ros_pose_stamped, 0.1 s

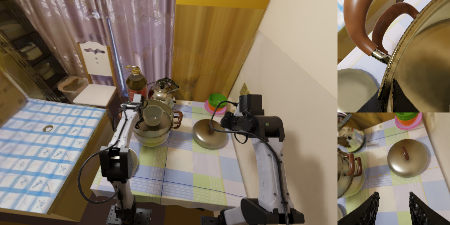R 345 -189 376, 66 7 -75, -19 -95 -26, 41. L 420 305 206, 33 38 -86, 69 -72 -5, 8. Camera -99 53 870, 69 4 -72, 9 -100 3
right_pose: {position: {x: 0.3455, y: -0.1891, z: 0.3762}, orientation: {x: -0.925, y: 0.135, z: -0.345, w: 0.089}}
right_gripper: {position: 0.0414}
left_pose: {position: {x: 0.4196, y: 0.3053, z: 0.2060}, orientation: {x: -0.897, y: -0.356, z: -0.232, w: 0.119}}
left_gripper: {position: 0.0077}

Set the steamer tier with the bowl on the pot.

right_pose: {position: {x: 0.3455, y: -0.1891, z: 0.3763}, orientation: {x: -0.925, y: 0.135, z: -0.345, w: 0.089}}
left_pose: {position: {x: 0.4317, y: 0.3028, z: 0.2007}, orientation: {x: -0.892, y: -0.362, z: -0.245, w: 0.118}}
left_gripper: {position: 0.0000}
